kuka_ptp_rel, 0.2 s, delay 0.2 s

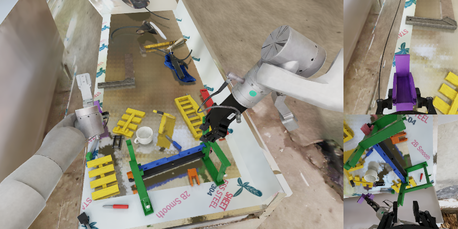R joints 142 31 -124 -84 -99 -47 -60, 438 -61 275, 12 43 -89, -97 23 -2, 28. L joints -93 27 104 -51 -125 26 38, 735 274 66, 73 15 -67, 20 -98 0, 42. Camera 121 71 694, 68 -10 -73, -15 -99 0

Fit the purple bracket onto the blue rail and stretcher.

R: GRIP(28.8)
L: GRIP(0.0)
